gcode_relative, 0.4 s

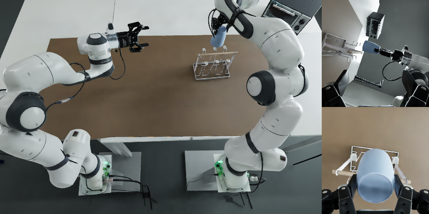R 668 -338 287, 0 1 -100, 22 -98 -1, 63. L 591 61 342, 35 -92 -19, 31 -8 95, 87. Camera -149 -3 1074, 41 1 -91, -1 -100 -1

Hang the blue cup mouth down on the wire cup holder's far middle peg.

T1 G91 G1 X-2.5 Y0.7 Z-21.3 A0.1 B-0.1 C0.0 S23.2
T2 G91 G1 X0.1 Y0.6 Z1.0 A-0.2 B0.0 C0.0 S87.6
